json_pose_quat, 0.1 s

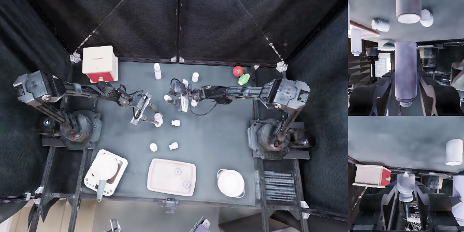R 157 41 111, 6 85 -52, -100 1 -10, 23. L 46 71 128, -36 -87 -34, 92 -39 1, 31. Camera -235 -12 1015, 32 1 -95, 5 -100 0
{"right": {"position": [0.157, 0.041, 0.111], "rotation": [0.377, -0.630, 0.602, 0.315], "gripper": 0.023}, "left": {"position": [0.046, 0.071, 0.128], "rotation": [0.323, 0.683, 0.450, -0.476], "gripper": 0.031}}

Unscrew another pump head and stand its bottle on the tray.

{"right": {"position": [0.142, 0.033, 0.080], "rotation": [0.352, -0.630, 0.639, 0.265], "gripper": 0.000}, "left": {"position": [0.006, 0.063, 0.121], "rotation": [0.319, 0.687, 0.449, -0.474], "gripper": 0.000}}
